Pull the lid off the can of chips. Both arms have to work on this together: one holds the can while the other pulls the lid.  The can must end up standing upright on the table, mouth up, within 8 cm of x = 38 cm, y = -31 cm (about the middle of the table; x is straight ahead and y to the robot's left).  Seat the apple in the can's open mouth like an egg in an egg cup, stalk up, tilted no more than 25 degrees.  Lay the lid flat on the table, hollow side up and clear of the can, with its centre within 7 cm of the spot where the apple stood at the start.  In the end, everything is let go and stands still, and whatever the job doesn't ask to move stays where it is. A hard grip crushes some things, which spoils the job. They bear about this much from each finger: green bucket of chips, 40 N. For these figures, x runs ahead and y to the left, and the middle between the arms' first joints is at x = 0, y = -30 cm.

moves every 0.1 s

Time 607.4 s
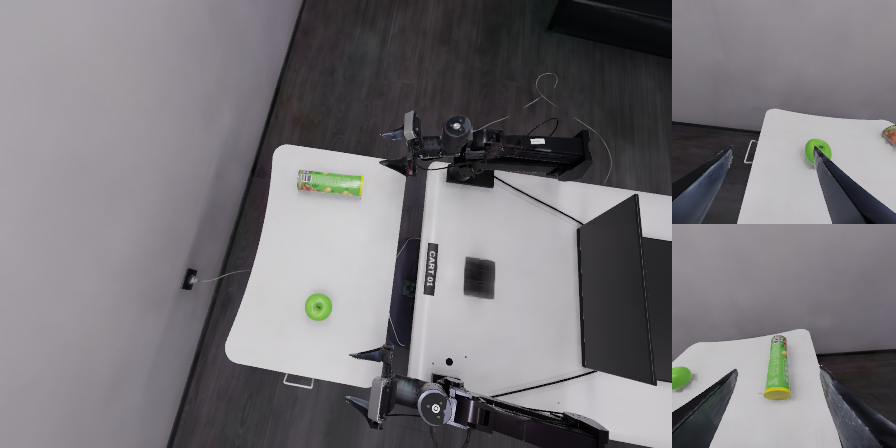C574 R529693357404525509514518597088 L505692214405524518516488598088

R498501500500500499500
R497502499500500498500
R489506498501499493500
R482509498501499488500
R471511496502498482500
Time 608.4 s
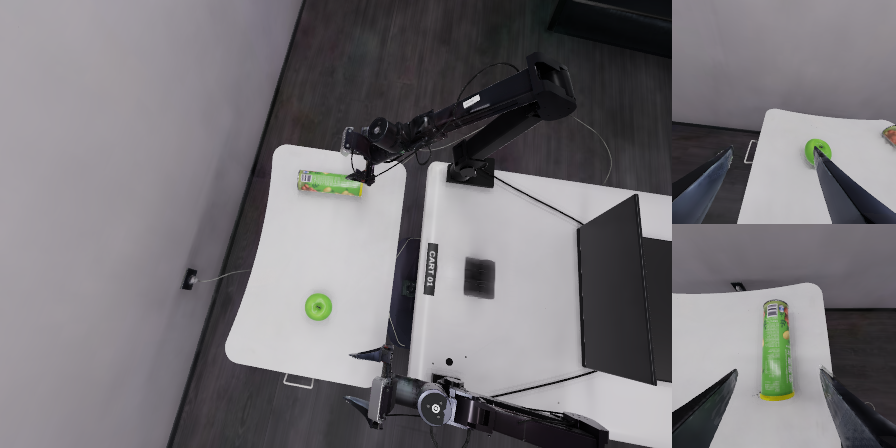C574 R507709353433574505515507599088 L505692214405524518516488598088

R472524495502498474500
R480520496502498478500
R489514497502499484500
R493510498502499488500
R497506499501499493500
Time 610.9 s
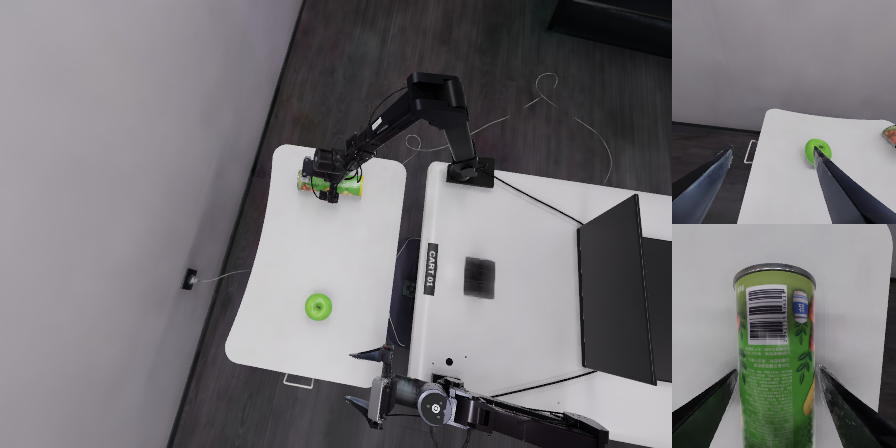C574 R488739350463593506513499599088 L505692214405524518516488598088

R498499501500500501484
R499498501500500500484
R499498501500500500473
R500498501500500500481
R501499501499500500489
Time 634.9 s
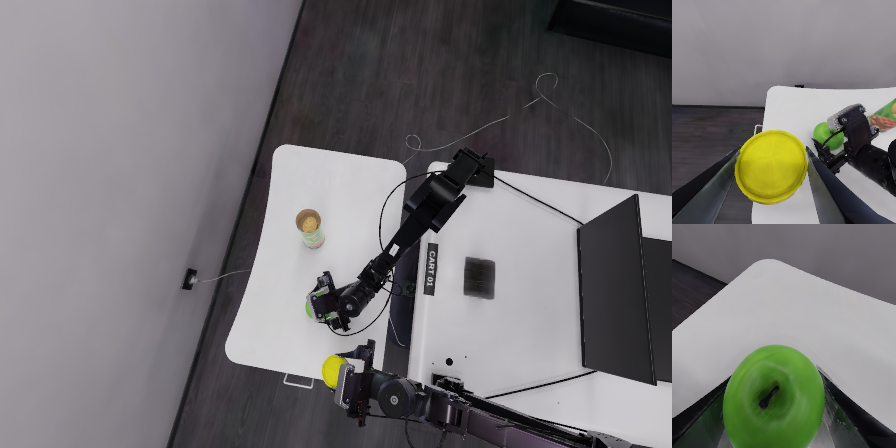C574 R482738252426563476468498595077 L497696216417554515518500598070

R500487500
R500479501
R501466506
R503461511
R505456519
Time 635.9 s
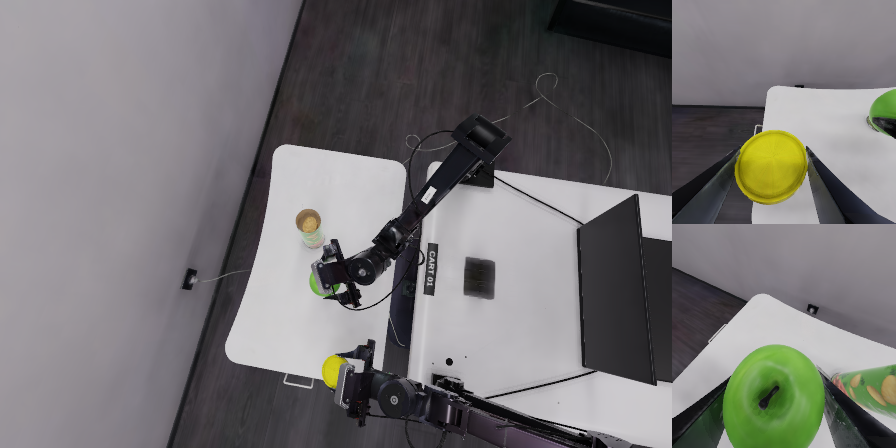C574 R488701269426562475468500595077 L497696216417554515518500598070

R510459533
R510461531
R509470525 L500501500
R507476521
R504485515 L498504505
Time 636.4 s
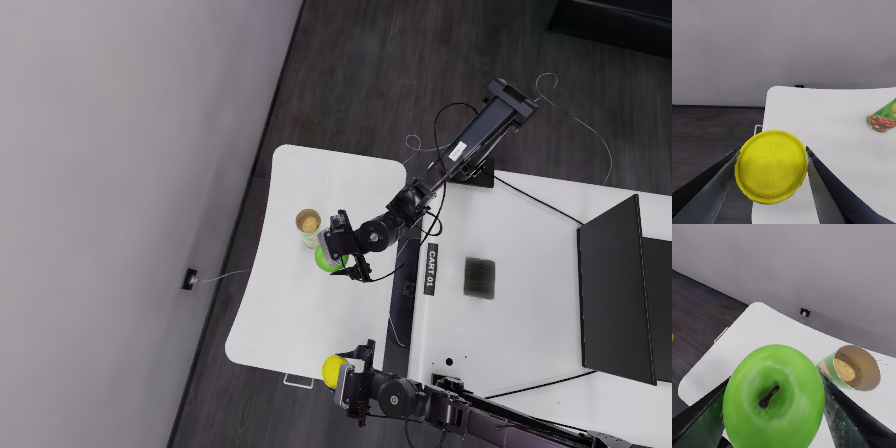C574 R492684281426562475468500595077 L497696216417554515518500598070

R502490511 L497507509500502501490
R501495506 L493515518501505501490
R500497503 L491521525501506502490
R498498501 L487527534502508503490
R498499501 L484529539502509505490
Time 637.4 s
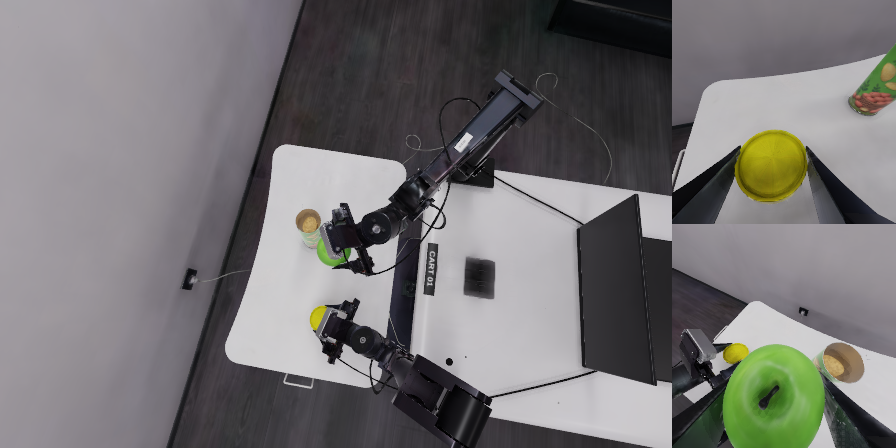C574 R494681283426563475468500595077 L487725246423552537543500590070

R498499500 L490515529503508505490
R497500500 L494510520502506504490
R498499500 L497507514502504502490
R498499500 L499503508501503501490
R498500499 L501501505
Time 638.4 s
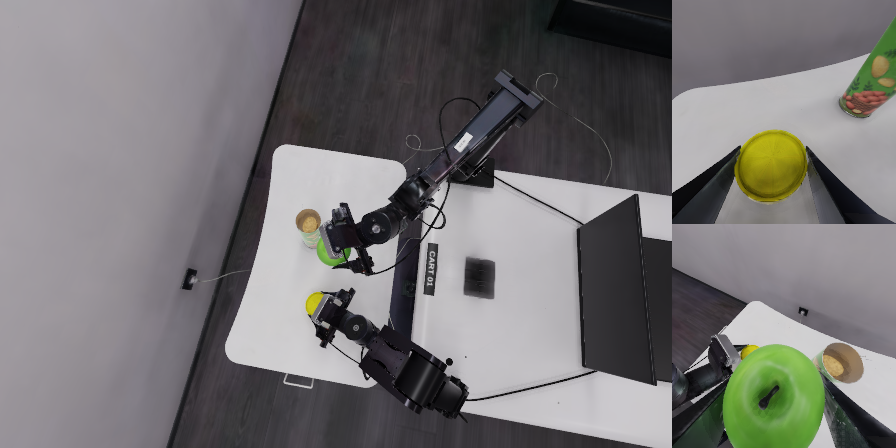C574 R493681283426563476468499595077 L484730254424548543550500587070

R498500499 L502500500
R498499499 L502500499
R498499499 L502500499
R498499499 L502500500
R498499499 L503500500
R498499499 L502500500
L502500499
L502500499
L503500500
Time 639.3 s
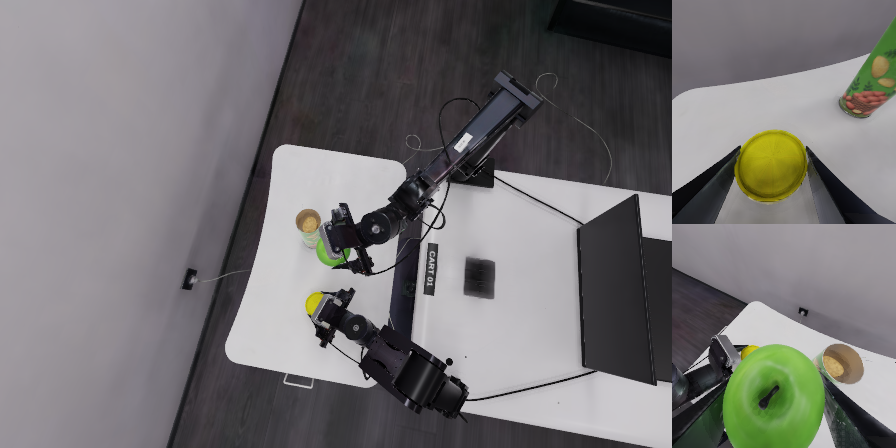C574 R493681283426563475468499595077 L484730254424548544550500587070

L503500500
L502500499
L502500499
L502500500
L502500500
L502500500
L502500499
L503500499
L503500500
L502500500
L502500500
L502500499
L502500499
R498500503 L502500500
R496500505 L503501500
R490499514 L503504499
R484498521 L502506499
R478496530 L502508500
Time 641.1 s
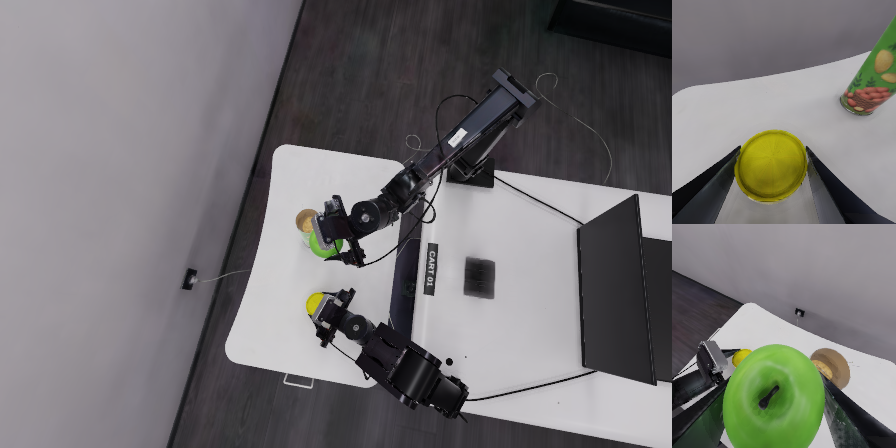C574 R488681290426563477469499595077 L484732254424549543550501587070

R474494534 L502510500
R476493531 L502511500
R478495527 L501512500
R486502516500497500490 L501511500
R492509509 L502511500
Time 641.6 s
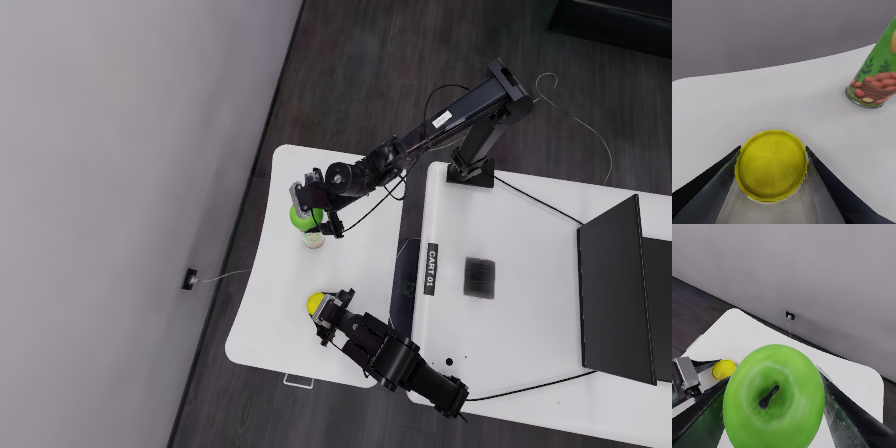C574 R477680304425562478470499595077 L484738254424549543550501587070

R498515501 L502508500
R500520499 L502507500
R501522498 L502504500
R501520498 L502503499
R501514498 L502501499
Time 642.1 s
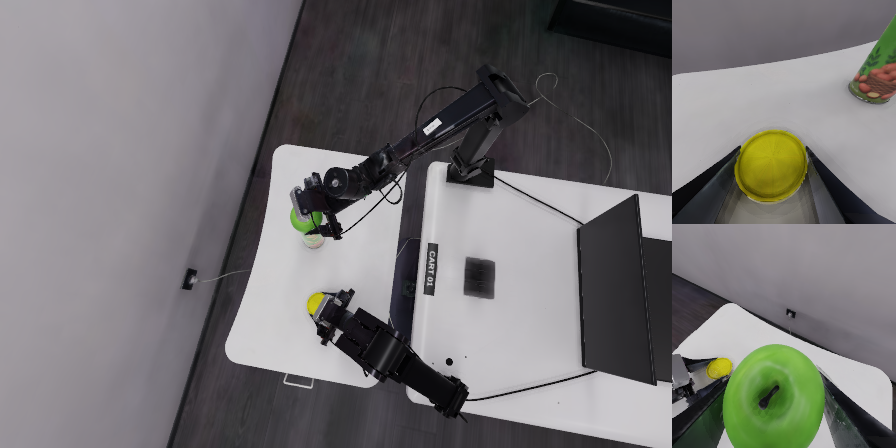C574 R476688305426563477469498595077 L484741255424548544550500587070

R502510498 L503501500
R502506498 L503501500
R502505498 L503501499
R502505498 L503501498
R503504498 L503501499
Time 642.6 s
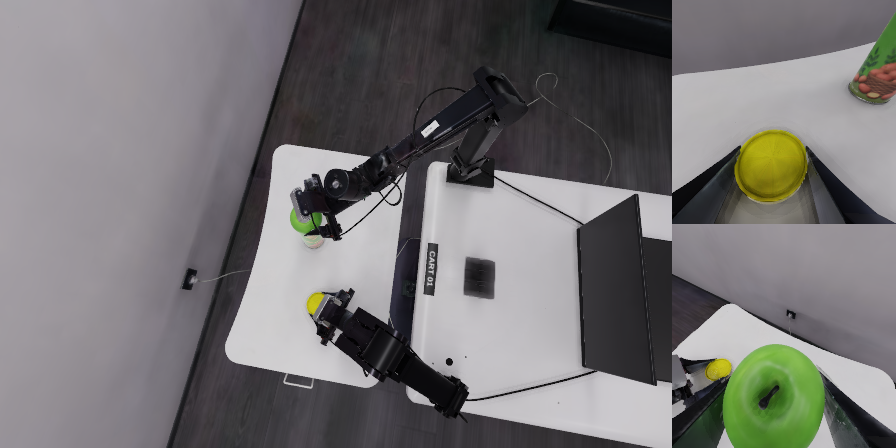C574 R476689304425562476469498595077 L484741255424548544550500587070

R503503499500499499514 L503500499500501500518
R503502499500499499512 L503499499500501499518
R503501498500499499509 L503495499500501499513
R503500499 L503492499
R503500499 L503495499
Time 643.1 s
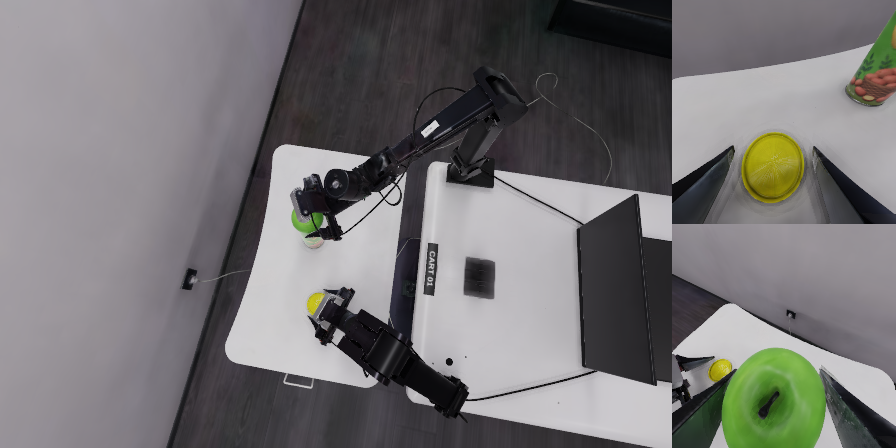C574 R476689305425562477469498595087 L484739255424548544551500586086

R503500499 L503499499
R503500498 L503501499
R503500499 L503500500
R503500499 L503500500
R503500499 L503500499
R503500498 L503500498
R503500499 L503500499
R502500498 L502499499
R502500498 L502499499
R502500499 L503500499
R502500498 L503500499
R502500498 L503500499
R502500498 L502500500
R502500498 L502500500
R502500499 L503500499
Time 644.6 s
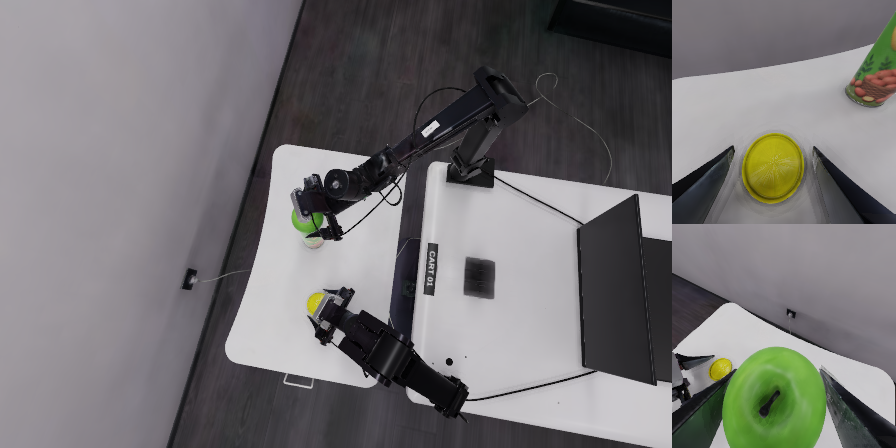C574 R476689304425562477469498595087 L484739255424548544551500586086

R502500499 L503500499
L503500499
L503500499
L503500499
L502500499
L502500498
L502500498
L503500499
L503500500
R502499501 L504498499
R504497501 L505495498
R511491503 L508486495
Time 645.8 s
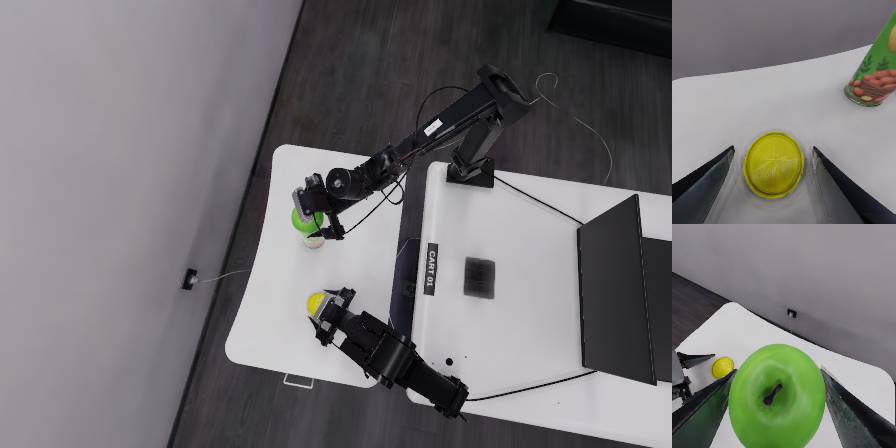C574 R478688305426562476468499595087 L485738254424548544551500586086

R516486506 L512479493
R521482508 L514474492
R523482509 L516473491
R524483510 L517473491
R524482511 L518474490
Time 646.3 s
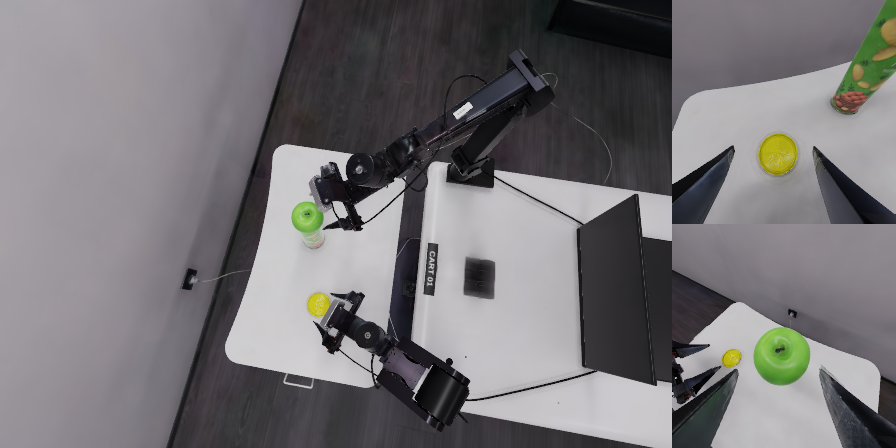C574 R487680307425562475467499594087 L489725251424546545551501586086

R519486509 L515481491
R515491506 L513488493
R508498505 L509496495
R504500503 L506500497
R500501502 L504503498
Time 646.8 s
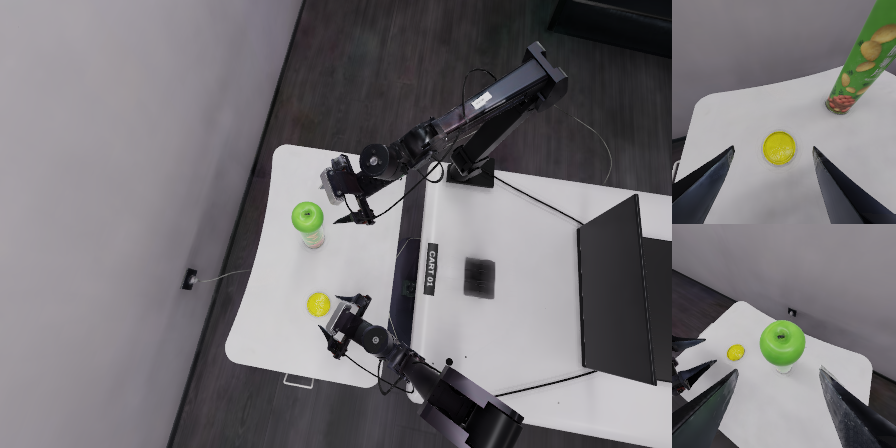C574 R494675309426562475467499594087 L493717249424548544551501586086

R499502502 L503503498
R499501502 L503502498
R499501502 L502502499
R499501502 L502502499
R499501502 L502501499
R499501502 L502501499
L502501499
L502501499
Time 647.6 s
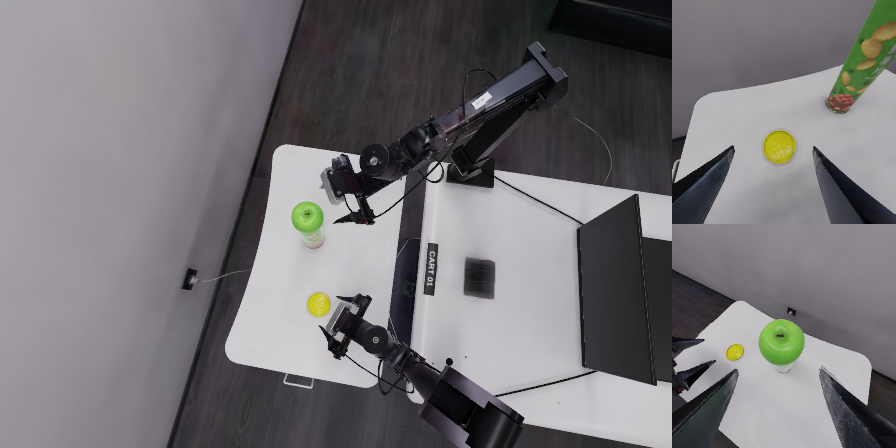C574 R494675310426562476468498595087 L493718249424548544551501586086

L502501499
L502501499
L502501499
hold
hold
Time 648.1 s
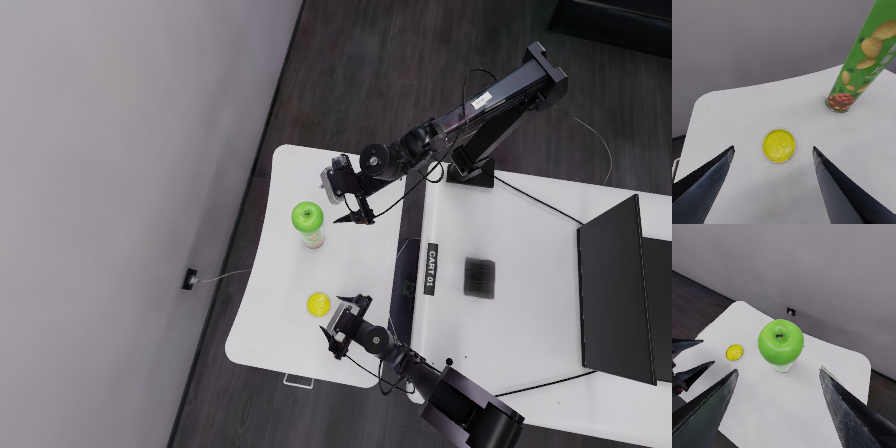C574 R494675310426562476468498595087 L494718249424548544551501586086

hold
hold
hold
hold
hold
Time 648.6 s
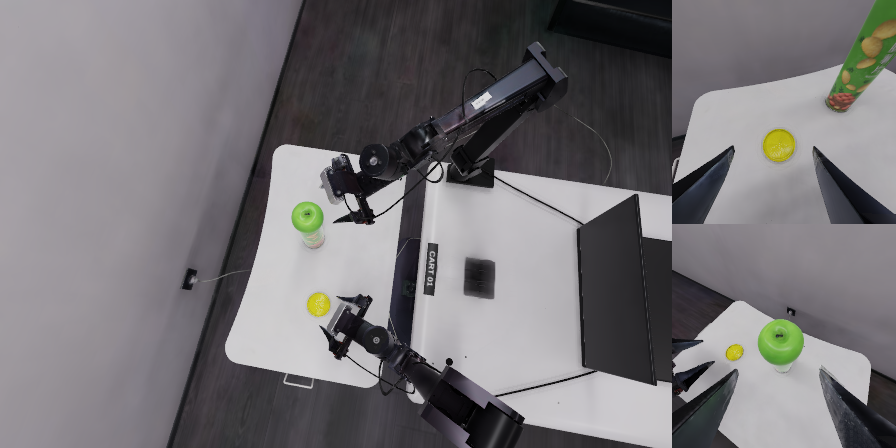C574 R494675310426562476468498595087 L494718249425548544551501586086

hold
hold
hold
hold
hold
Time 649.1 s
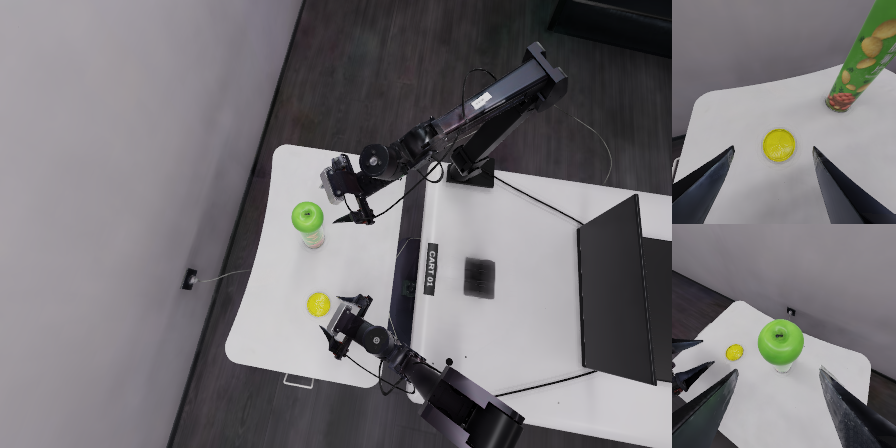C574 R494675310426562476468498595087 L494718249425548544551501586086

done
